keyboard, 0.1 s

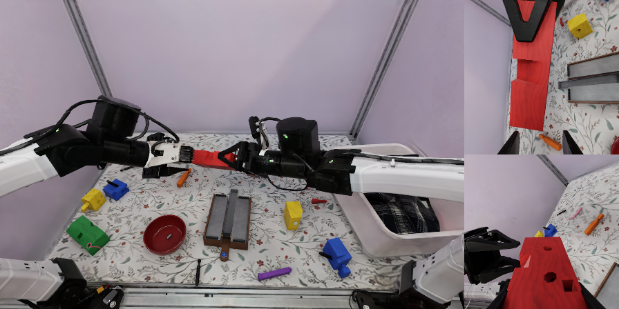R -10 365 417, -85 27 44, 48 74 47, 60. L -125 369 416, 70 57 42, -6 64 -77, 41. Camera 649, 0 64 77, 100 1 0

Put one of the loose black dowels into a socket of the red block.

R> x40 L> d2 f6 s8 k2 q4 x9
